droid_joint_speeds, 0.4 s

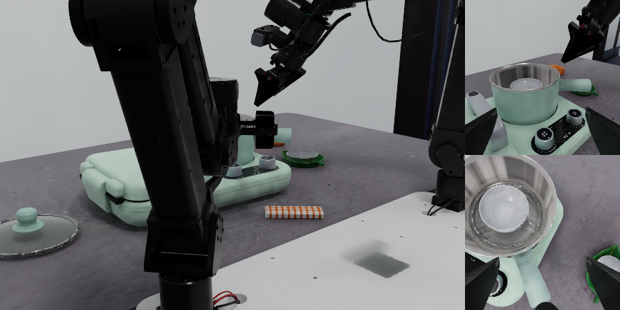R joints 32 84 75 -47 9 2, 334 -134 190, 53 15 -84, 41 -91 10, 88. L joints -51 65 9 53 -8 1, 231 59 173, 72 -69 -6, -69 -72 0, 88. Camera -440 593 361, 75 -61 -27, -63 -78 0

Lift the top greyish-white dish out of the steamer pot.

[0.07, 1.10, 1.60, -1.11, -0.24, -0.08, 0.00, -0.02, 0.08, 0.05, 0.02, 0.04, 0.00, 0.00]
